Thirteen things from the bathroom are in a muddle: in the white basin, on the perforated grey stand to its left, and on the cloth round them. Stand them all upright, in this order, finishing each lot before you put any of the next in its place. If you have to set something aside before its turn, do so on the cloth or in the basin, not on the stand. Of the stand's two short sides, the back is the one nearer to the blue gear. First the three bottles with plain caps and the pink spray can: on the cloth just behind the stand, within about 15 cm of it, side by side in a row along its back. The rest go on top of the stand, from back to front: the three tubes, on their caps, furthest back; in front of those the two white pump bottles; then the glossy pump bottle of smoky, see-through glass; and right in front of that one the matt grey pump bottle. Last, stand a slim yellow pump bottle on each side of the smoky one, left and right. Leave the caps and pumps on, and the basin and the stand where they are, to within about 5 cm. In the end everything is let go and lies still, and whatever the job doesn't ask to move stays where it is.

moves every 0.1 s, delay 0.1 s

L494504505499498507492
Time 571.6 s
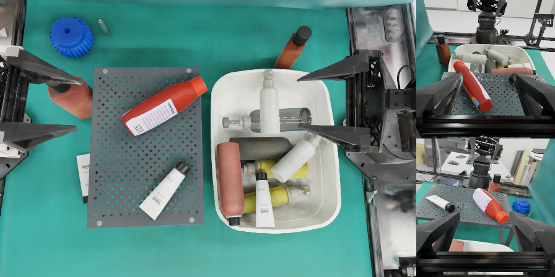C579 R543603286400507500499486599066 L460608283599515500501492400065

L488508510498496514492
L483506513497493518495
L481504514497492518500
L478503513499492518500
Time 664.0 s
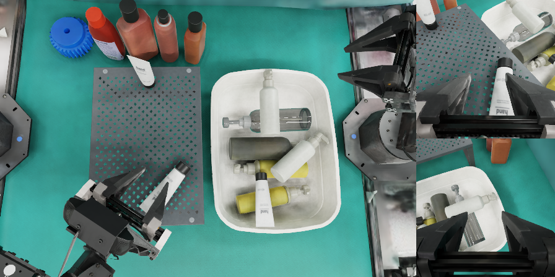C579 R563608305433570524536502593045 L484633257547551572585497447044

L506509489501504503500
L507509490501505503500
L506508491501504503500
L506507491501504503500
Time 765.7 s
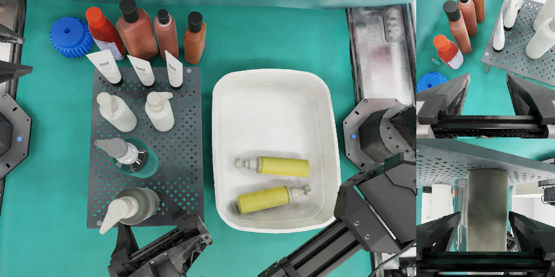C579 R478629242458547578412500452064 L435612304566571525537499407046

R512487477497500502493
R512489480496501504493
R511492485494502506495
R511495488492503508500
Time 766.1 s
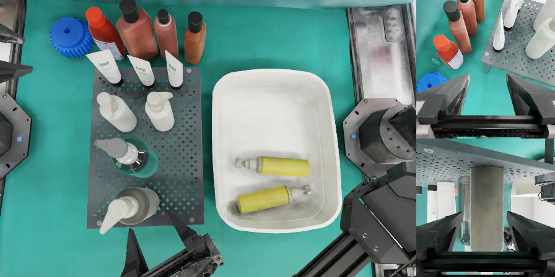C579 R482626235458548577412497453058 L435612304566571525537499407046

R514494492488504511500
R518493494486506513500
R522493498483508514500
R524496500482509513500
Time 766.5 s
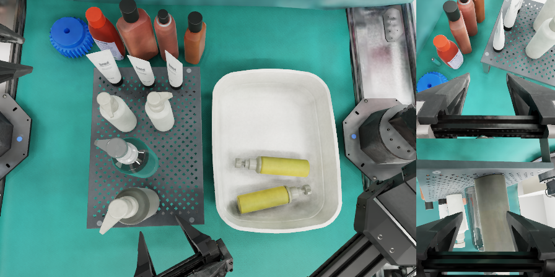C579 R486628233458552574410481462058 L435612304566571525537499407046

R527499504482510510500
R530500508482512508500
R532501511483514505500
R532501513483516502500
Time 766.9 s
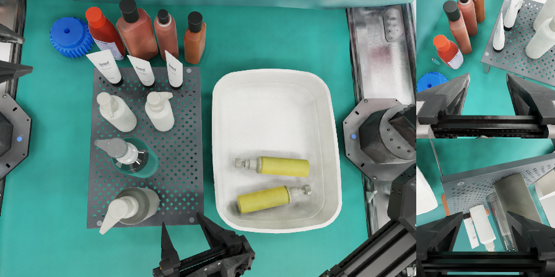C579 R495630236461561569409464481058 L435612304566571525537499407046

R531501516483517501500
R530502519484518501500
R528502520485519501500
R527503520485519501500
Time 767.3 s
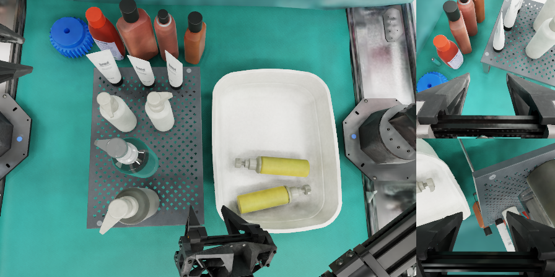C579 R505633241474573563408462507058 L435612304566571525537499407046

R527504518485519501500
R527504518485520502500
R527505516486520502500
R527507516487520502500
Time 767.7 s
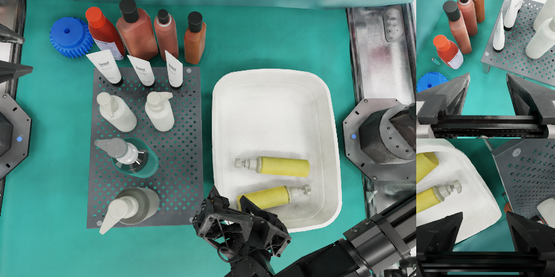C579 R515635249487583555414464535058 L435612304566571525537499407046

R526508515487521502500
R525507514487521502500
R526508513488521501500
R526509513489521501500
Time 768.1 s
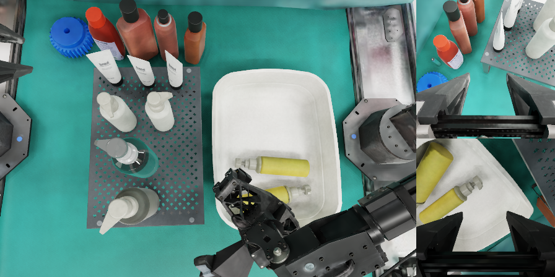C579 R524639255498589545426468560058 L435612304566571525537499407046

R525510512489521501500
R524511511489521501500
R523511510489522501500
R522510508489522500500
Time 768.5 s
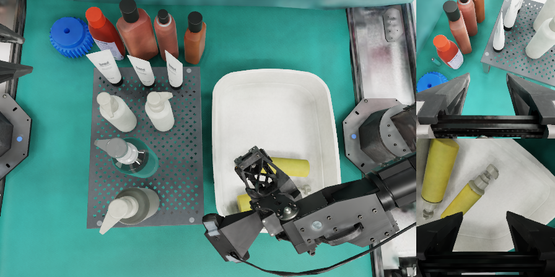C579 R532643260506594533445476580058 L435612304566571525537499407046

R522511507489522500500
R522512507489522500500
R520512507490522500500
R519513506490522500500
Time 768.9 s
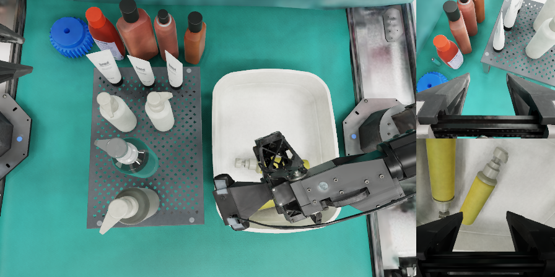C579 R540647264513597519468486594058 L435612304566571525537499407046

R519514505491522500500
R518515504491522500500
R512511502494515500500
R508511500496510500500
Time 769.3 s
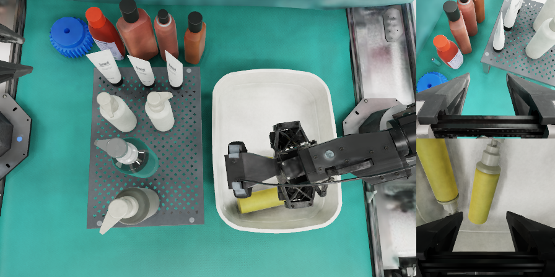C579 R547651267515599506493495600058 L435612304566571525537499407046

R507513499497508500500
R507513499497507500500
R505511500497507499500
R505510500497506499500
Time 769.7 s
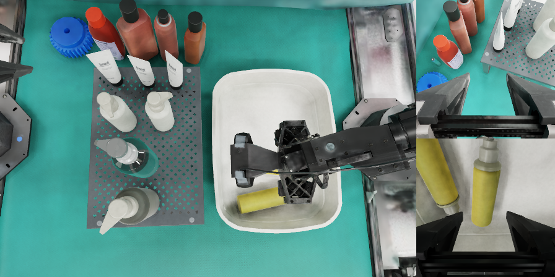C579 R549655267515599502501498600058 L435612304566571525537499407046

R504510500497506499500
R505510500498505499500
R505510499498506500500
R504507499498504499500
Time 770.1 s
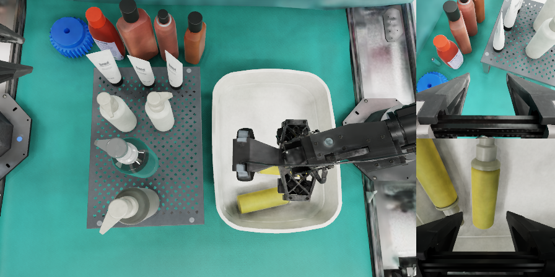C579 R551658268515599499506500600058 L435612304566571525537499407046

R503505499
R502503500
R501502499
R501502499
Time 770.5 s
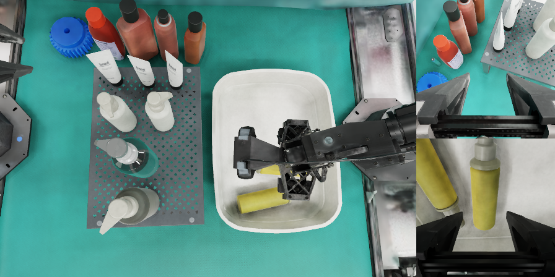C579 R551659268515599498509501600058 L435612304566571525537499407046

R501502499
R501502499
R501502500
R501502500
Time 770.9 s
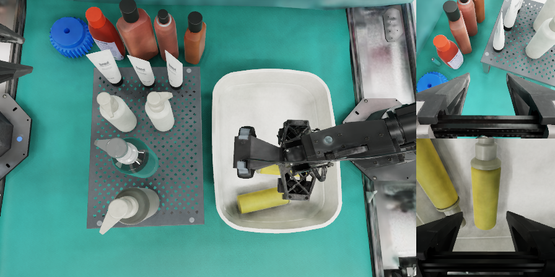C579 R551659267515599497509502600058 L435612304566571525537499407046

hold
R501502500
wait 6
R500504500
R501510500500500499500
R502514500
